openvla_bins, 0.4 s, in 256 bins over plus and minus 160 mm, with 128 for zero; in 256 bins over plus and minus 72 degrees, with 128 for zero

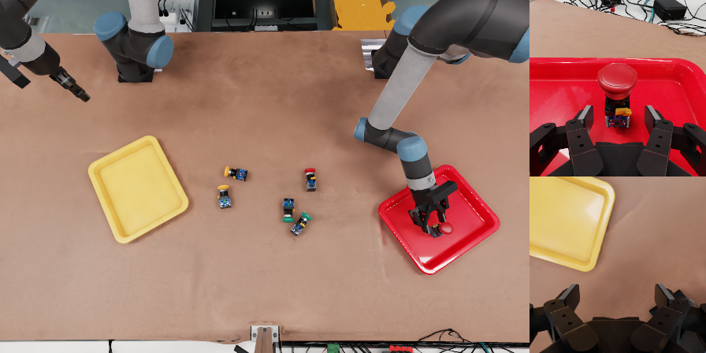R -532 -245 776, 3 29 96, -76 -61 21, 85. L 553 156 898, 43 86 29, -86 48 -16, 58. Camera 942, -1 -33 -94

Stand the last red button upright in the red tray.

128 128 128 128 128 128 255 119 111 121 128 128 128 173
